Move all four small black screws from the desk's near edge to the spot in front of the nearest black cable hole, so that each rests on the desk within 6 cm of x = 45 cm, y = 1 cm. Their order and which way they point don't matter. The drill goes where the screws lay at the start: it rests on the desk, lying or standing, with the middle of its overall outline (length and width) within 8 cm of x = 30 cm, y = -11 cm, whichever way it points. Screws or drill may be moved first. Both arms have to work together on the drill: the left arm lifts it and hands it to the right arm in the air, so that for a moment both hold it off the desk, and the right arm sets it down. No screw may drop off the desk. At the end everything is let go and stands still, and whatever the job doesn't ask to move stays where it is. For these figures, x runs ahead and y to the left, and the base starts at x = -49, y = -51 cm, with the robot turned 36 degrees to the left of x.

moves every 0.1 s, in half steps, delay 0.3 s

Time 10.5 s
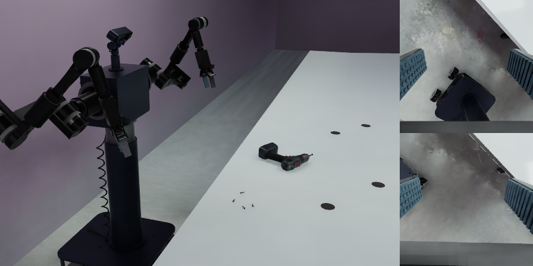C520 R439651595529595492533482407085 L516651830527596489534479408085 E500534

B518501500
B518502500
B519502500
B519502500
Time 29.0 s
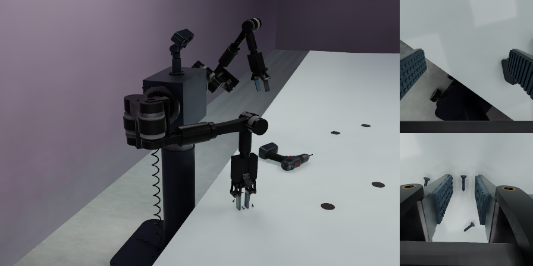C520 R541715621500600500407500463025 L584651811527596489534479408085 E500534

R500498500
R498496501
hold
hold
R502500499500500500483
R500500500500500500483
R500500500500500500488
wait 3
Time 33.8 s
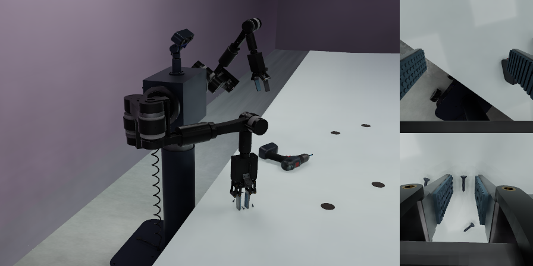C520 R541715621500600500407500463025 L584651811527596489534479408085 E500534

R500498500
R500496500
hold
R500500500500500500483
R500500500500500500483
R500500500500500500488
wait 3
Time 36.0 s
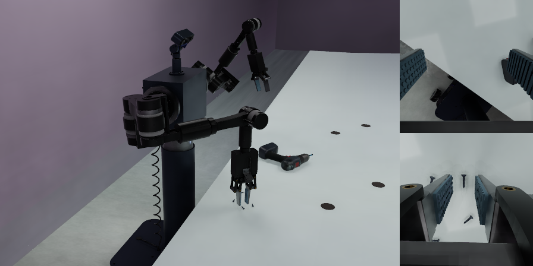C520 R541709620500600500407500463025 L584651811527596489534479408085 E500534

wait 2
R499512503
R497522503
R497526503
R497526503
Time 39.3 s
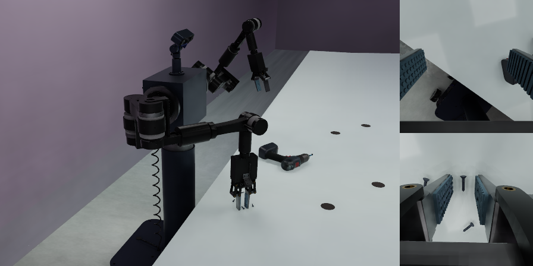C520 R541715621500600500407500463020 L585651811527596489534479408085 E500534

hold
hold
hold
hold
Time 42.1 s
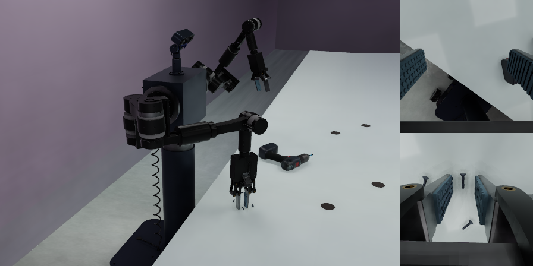C520 R541714621499600501407500463023 L585651811527596489534479408085 E500534

R500502500500500500505
hold
hold
hold
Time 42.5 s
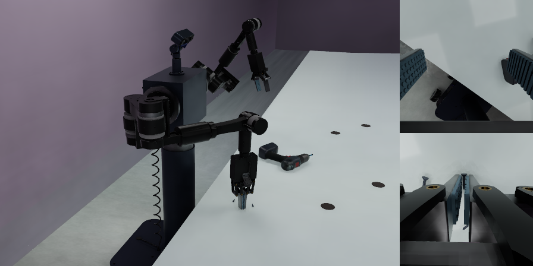C520 R541714621499600501407500463005 L585651811527596489534479408085 E500534

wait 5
R503486501
R504472501
R522460508497488499500
R537454517499474498500
R565470529499460498500
R587488538499452496500
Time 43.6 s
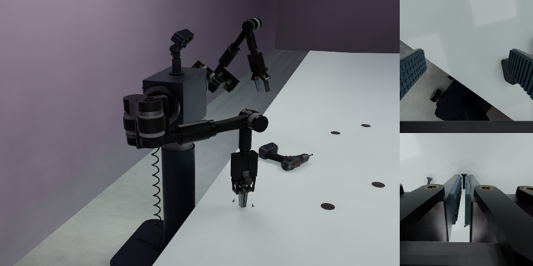C520 R544709621500600499409500458005 L585651811527596489534479408085 E500534

R600496546499444496500
R605498549497440499500
R606498550497438499500
R606500550499438496500
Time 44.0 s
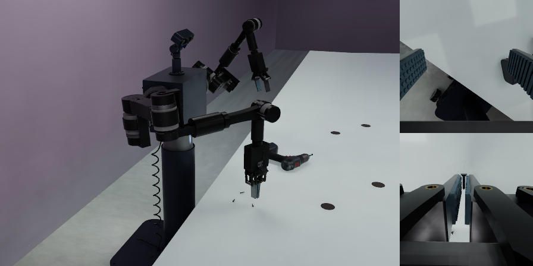C520 R559705628502600500429501430005 L585651810527596489534479408085 E500534

R591510543499442496500
R572520537499444498500
R544530523499452498500
R522538514499460498500
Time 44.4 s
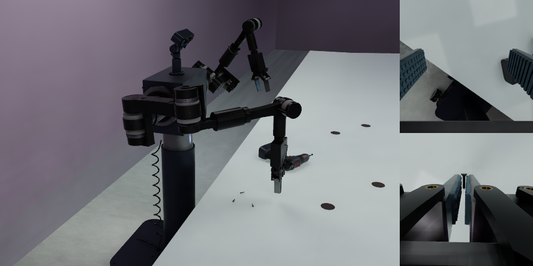C520 R582706637505600500469501405005 L585651811527596489534479408085 E500534

R508530506499474498500
R503516503500490500500
R500506500
hold
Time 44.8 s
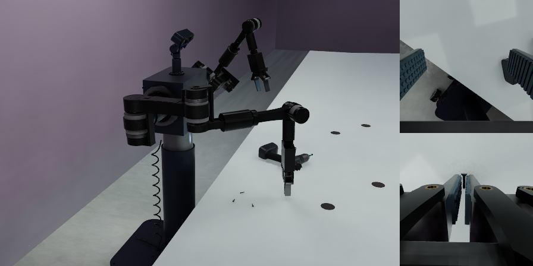C520 R588712641506600501499501400005 L584651811527596489534479408085 E500534

hold
hold
R500500500500500500510
R500498500500500500510
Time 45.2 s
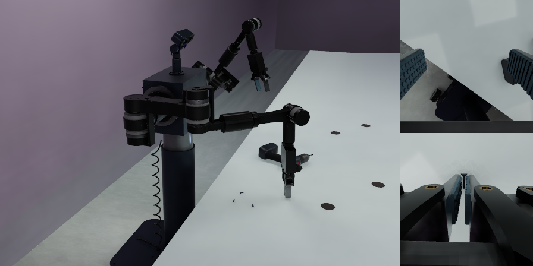C520 R589713641505600501500501400005 L584651811527596489534479408085 E500534

R498484501500500500508
R496472499
R478464497500490500500
R458462495498478501500
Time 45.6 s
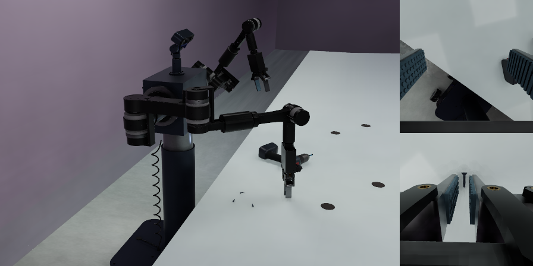C520 R588711641506600501501501400013 L584651811527596489534479408085 E500534

R431476489498464501507
R410492488499456503507
R399500483499450503510
R393502483498444501507
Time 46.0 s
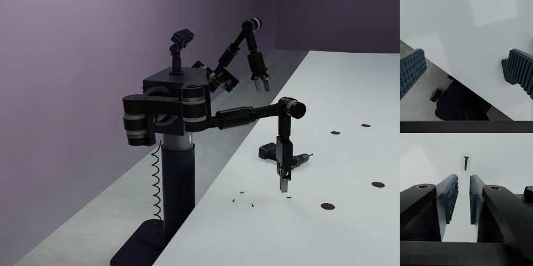C520 R580705641505600501518500402014 L584651811527596489534479408085 E500534

R391502482499444503508
R391502482499442503505
R400502485499444503500
R411502486497446503500
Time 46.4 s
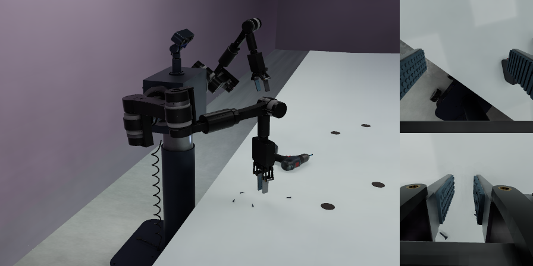C520 R554706637503600501562499421024 L584651811527596489534479408085 E500534

R430506488498450501500
R445510493498456501500
R465514495499470503500
R484516497499480503500
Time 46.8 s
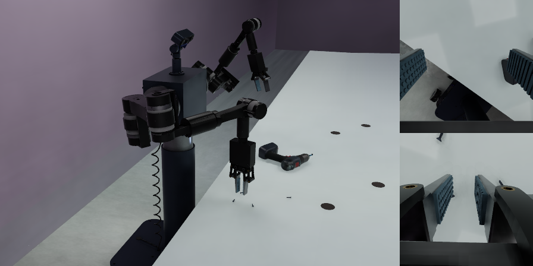C520 R536706635501600500588499452025 L585651811527596489534479408085 E500534

R493510498500490500500
hold
hold
hold
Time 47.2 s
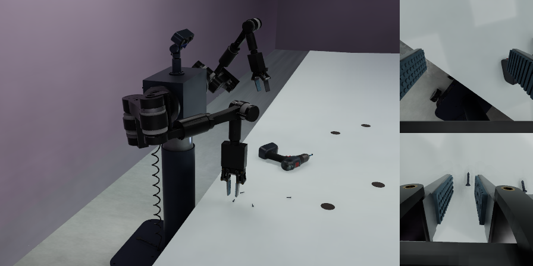C520 R532709634500600500593500464025 L585651811527596489534479408085 E500534

hold
R504506501
R508512499500502500500
R506518500
R506522500500504500500
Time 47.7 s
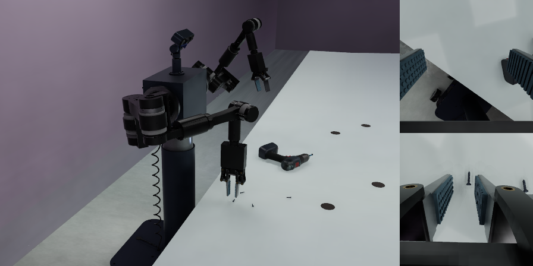C520 R533709634500600500593500464025 L585651811527596489534479408085 E500534

R504520501
R502514499
R502508499
R500506500
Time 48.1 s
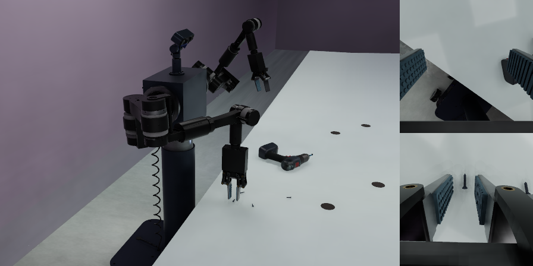C520 R534713634500600500592500462025 L585651811527596489534479408085 E500534

R500504500500500500483
R500500500500500500483
R500500500500500500489
hold
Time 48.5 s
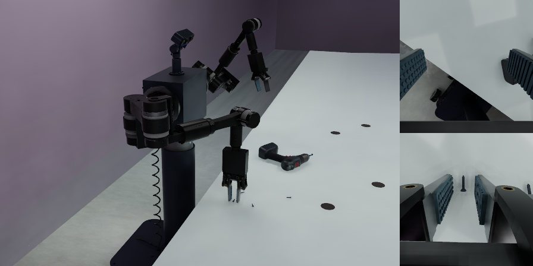C520 R534714634500600500592500462020 L585651811527596489534479408085 E500534

hold
hold
hold
hold
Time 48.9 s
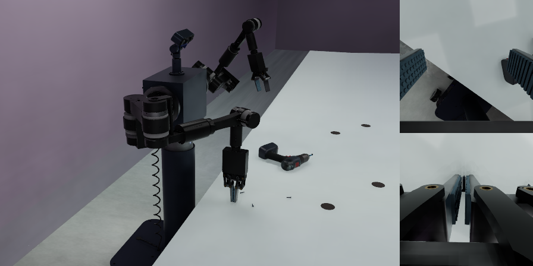C520 R534714634500600500592500462005 L585651811527596489534479408085 E500534

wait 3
R502486499
R504472499
R525462500500504500500
R544454500500508500500
R574470500499514498500
R598490503499516498500
R611498504501518497500
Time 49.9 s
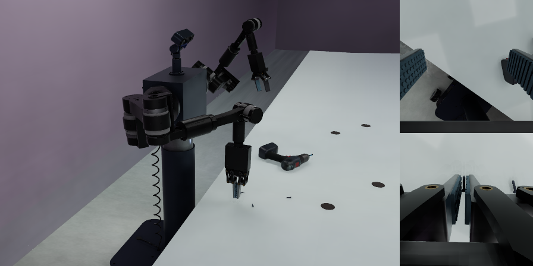C520 R541706633500600500590500457005 L585651811527596489534479408085 E500534

R615500503501520497500
R615500503500520500500
R615500503500520500500
R599510506501518497500
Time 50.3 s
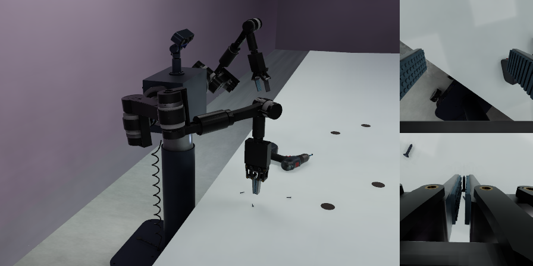C520 R562705633502600500584499446005 L585651811527596489534479408085 E500534

R580520504501518497500
R551530502500518500500
R525540504500514500500
R510530503500508500500
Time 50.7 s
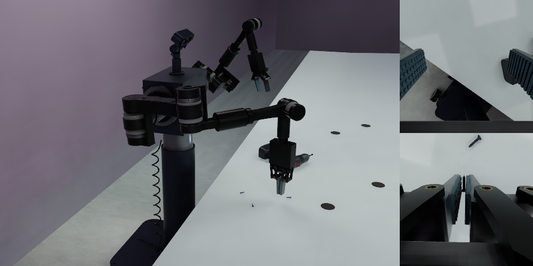C520 R585708633503600501574498433005 L585651811527596489534479408085 E500534

R503516501
R500508500
hold
hold
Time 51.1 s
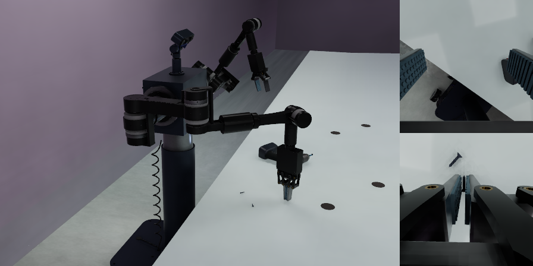C520 R587713634503600500571499429005 L585651811527596489534479408085 E500534

hold
R501498502500500500510
R500498500499500498510
R496484501500500500508
R494472502
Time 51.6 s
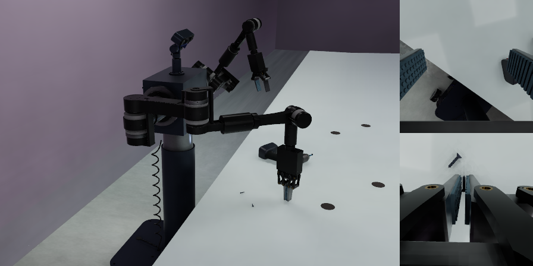C520 R587713634503600500571498429007 L585651811527596489534479408085 E500534

R478464510500506500505
R457462517500512500505
R431478526500514500508
R412494532501518502506
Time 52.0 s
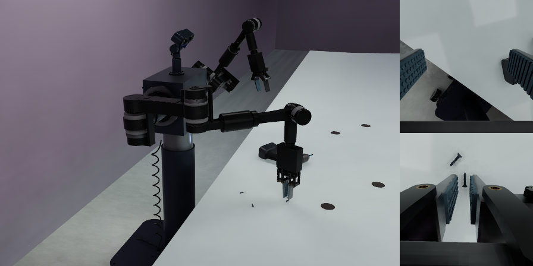C520 R585708635503600500569498428014 L585651811527596489534479408085 E500534

R400500536501520502509
R396502537501522502507
R401502538501518502506
R411502530501520502500
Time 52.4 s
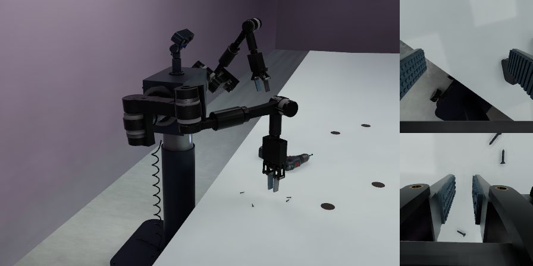C520 R568706642502600500558498418021 L585651811527596489534479408085 E500534

R430508524501520502500
R443512519501518502500
R466514512501512502500
R483516506498508501500
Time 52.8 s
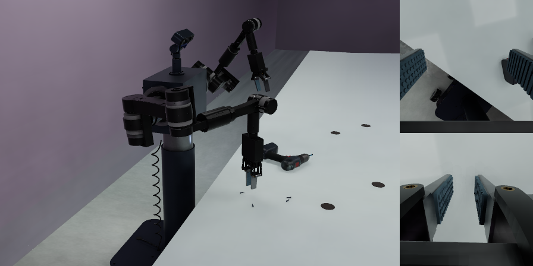C520 R549706649501600500544499410025 L585651811527596489534479408085 E500534

R495510504
hold
hold
hold
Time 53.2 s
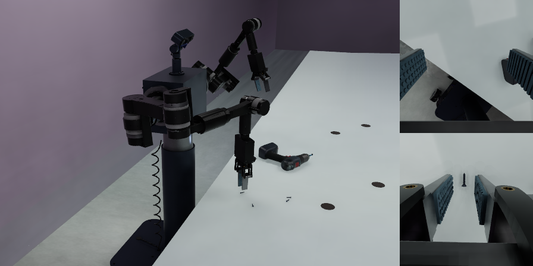C520 R544709651500600500537500407025 L585651811527596489534479408085 E500534

hold
R501512497
R501524496500502500500
R499524498
R500522500500504500500
R500516500
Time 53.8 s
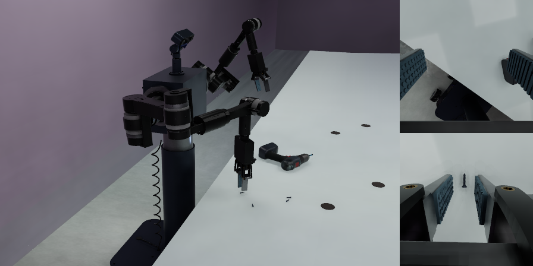C520 R544711651500600499537500407025 L585651811527596489534479408085 E500534

R500508500
R500502500500500500483
R500502500500500500483
R500502500500500500489
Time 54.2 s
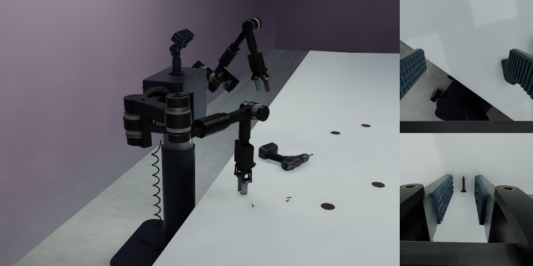C520 R544714651500600499535500406025 L585651811527596489534479408085 E500534

R500500500500500500506
R500500500500500500505
hold
hold
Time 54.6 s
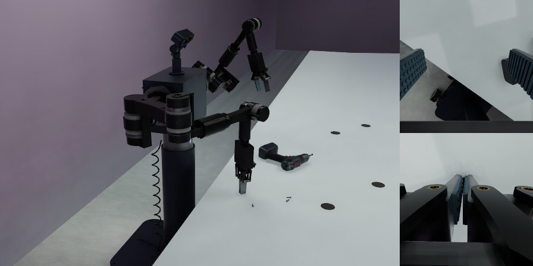C520 R544714651500600499535500406005 L585651811527596489534479408085 E500534

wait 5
R502486499
R504472499
R525462494500490500500
R543456490500480500500
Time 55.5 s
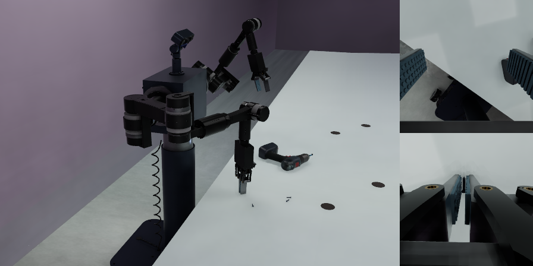C520 R544713651500600499535499406005 L585651811527596489534479408085 E500534

R571470486502474499500
R595488483500468500500
R609496478500466500500
R613500478500464500500
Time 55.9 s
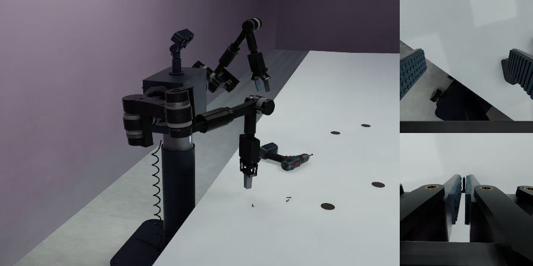C520 R556705648500600500551500414005 L585651811527596489534479408085 E500534

R599510481500464500500
R578520488500466500500
R549532494500470500500
R525540498500472500500
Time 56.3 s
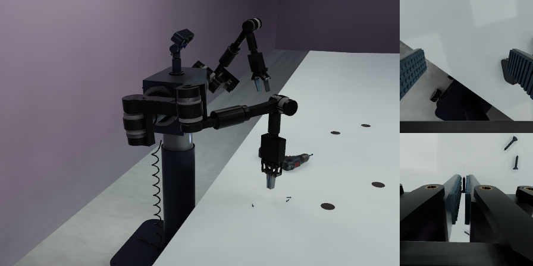C520 R576706644500600500571500429005 L585651811527596489534479408085 E500534

R510528499500484500500
R503516501500494500500
R500508500
hold
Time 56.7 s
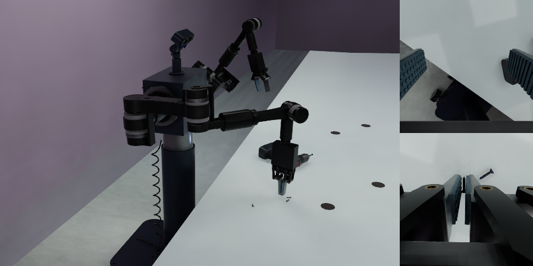C520 R583712643500600500583500444005 L585651811527596489534479408085 E500534

hold
hold
R500498500500500500510
R500496500500500500510
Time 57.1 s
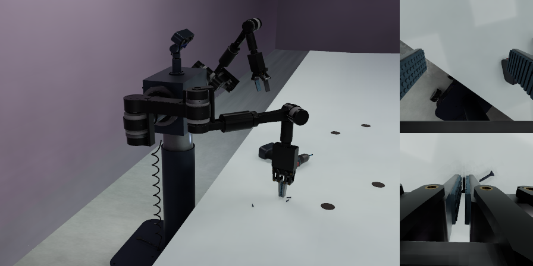C520 R583713643500600500583500445005 L585651811527596489534479408085 E500534

R497484499500498500508
R495470497
R476464485500488500506
R458462474500476500506
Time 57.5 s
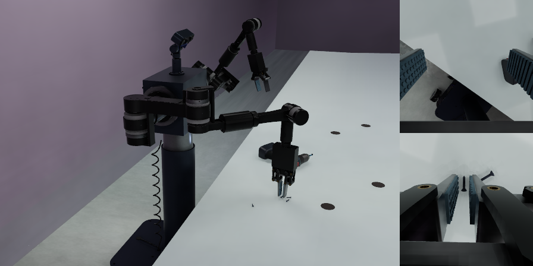C520 R583711642500600500584500445013 L585651811527596489534479408085 E500534

R433478457500468500510
R413494447500462500508
R409500444500460500509
R416502444500462500506
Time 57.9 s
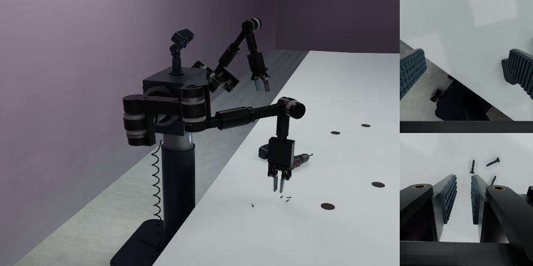C520 R575705638501600500592499461018 L584651811527596489534479408085 E500534

R432508455500464500500
R447510467500466500500
R466514482500474500500
R484516489500484500500
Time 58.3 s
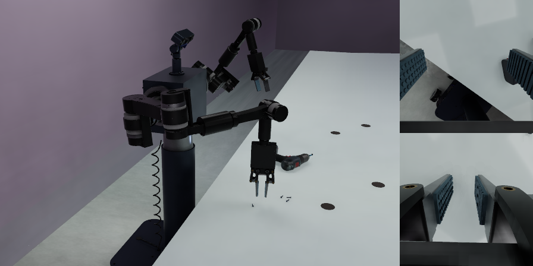C520 R555706626500600500600500494025 L585651811527596489534479408085 E500534

R494510496500492500500
hold
hold
hold
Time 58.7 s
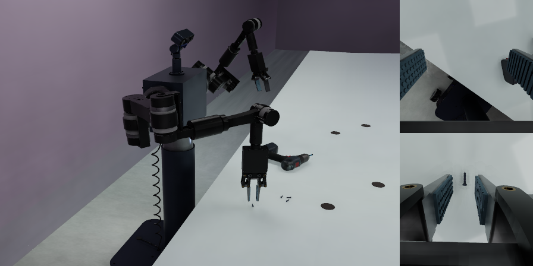C520 R551708625500600500600500505025 L585651811527596489534479408085 E500534

R501508502
R501514502500502500500
R501520502
R503522501500504500500
R501518502
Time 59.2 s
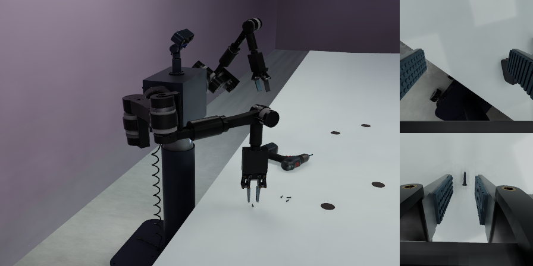C520 R552710625500600500600500504025 L585651811527596489534479408085 E500534

R500514500
R500510500
R500506500
R500502500500500500483
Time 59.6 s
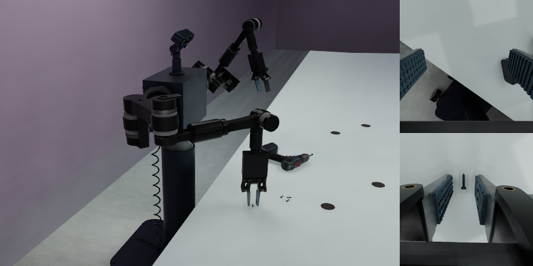C520 R552714625500600500600500503025 L585651811527596489534479408085 E500534

R500500500500500500483
R500500500500500500488
R500500500500500500505
hold
